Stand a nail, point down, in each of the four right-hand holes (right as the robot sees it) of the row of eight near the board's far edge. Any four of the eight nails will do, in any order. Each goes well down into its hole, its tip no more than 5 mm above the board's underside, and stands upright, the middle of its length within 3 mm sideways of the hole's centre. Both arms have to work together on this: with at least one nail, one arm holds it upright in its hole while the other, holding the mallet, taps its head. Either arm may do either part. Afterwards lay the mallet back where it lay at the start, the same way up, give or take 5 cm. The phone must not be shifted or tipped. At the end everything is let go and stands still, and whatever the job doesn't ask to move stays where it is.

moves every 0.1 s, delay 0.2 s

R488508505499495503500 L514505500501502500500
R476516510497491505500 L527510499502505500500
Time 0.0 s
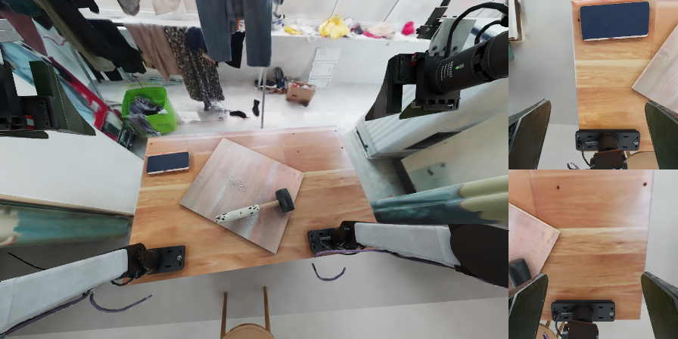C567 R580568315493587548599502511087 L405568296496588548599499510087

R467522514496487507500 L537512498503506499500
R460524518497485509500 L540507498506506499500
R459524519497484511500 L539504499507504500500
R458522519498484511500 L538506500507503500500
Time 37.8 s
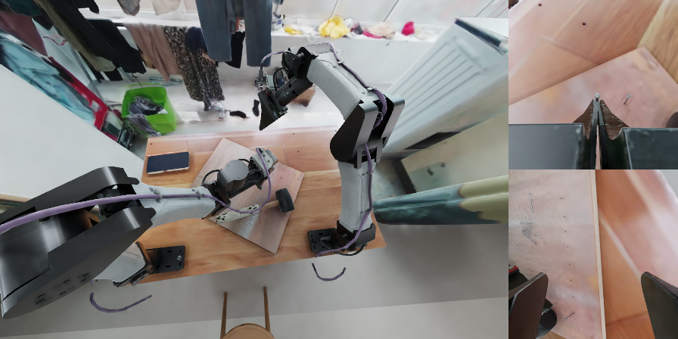C567 R511616344431570486541555573087 L522627302581522554556499417001

L507505499505503494500
L507503500505503494500
L505502501504502495500
L503502501504502495500
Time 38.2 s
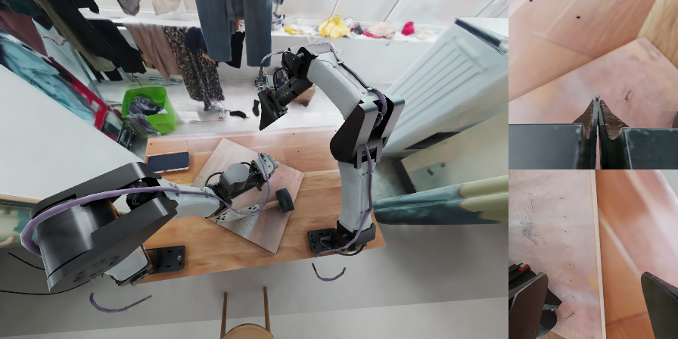C567 R511616344431570486541555573087 L522631302582522553554500416001

L502502502503501496500
L502503503503501496500
L502501502503501496500
L502500502503501496500
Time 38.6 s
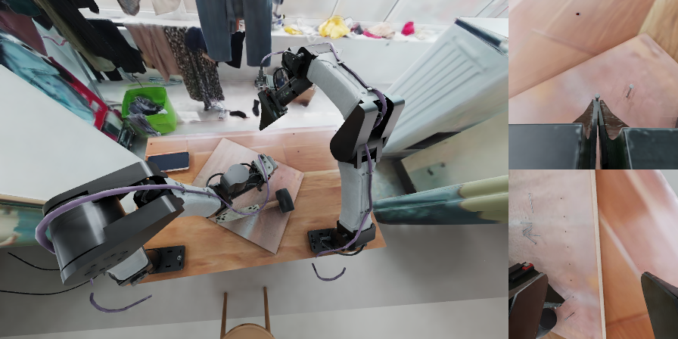C567 R511616344431570486541555573087 L522633302582522553554500416001

L503498502503502495500
L503498502503502495500
L503498502503502495500
L503496501503501495500
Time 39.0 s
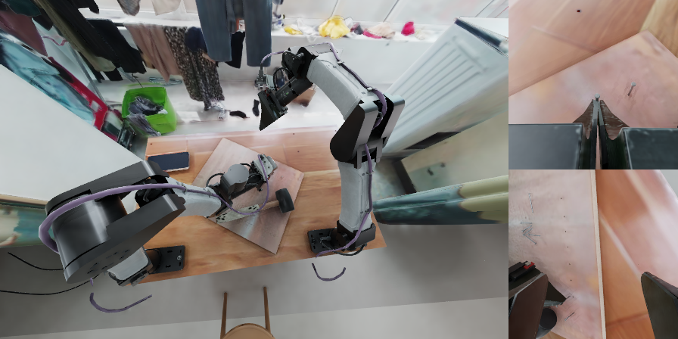C567 R511616344431570486541555573087 L522633302582522553554500416001

L503493500503501495500
L502492501503500496500
L501493501502500497500
L500496500
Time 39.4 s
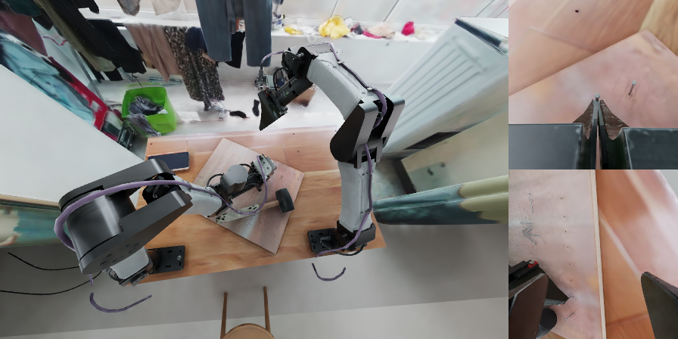C567 R511616344431570486541555573087 L523634302583519552553500415001

hold
L499502499
L499503499
L499503499
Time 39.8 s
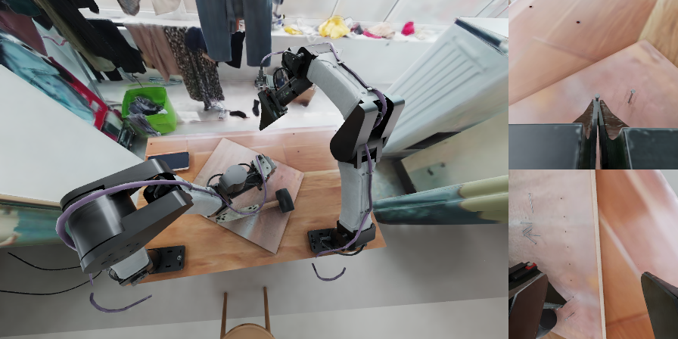C567 R511616344431570486541555573087 L523632303584516552553501415001

L500505497
L501507495499501502500
L501508495
L501507495
L501506496
L501505497
L500505497
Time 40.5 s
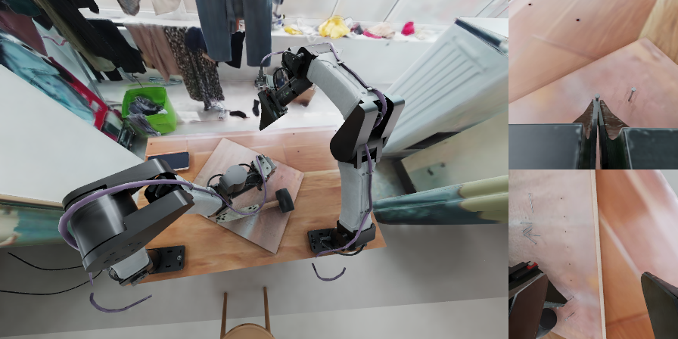C567 R511616344431570486541555573087 L523633303583517552553501415001

L500505497
L500504497
L500503498
L500502498
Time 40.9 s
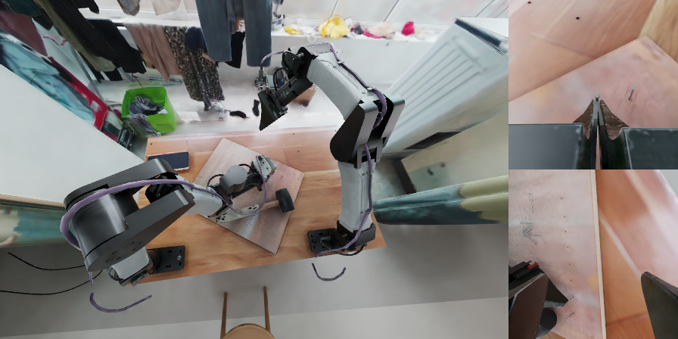C567 R511616344431570486541555573087 L523633303583517552553501415001

L500502498
L500502498
L500502498
L500502498
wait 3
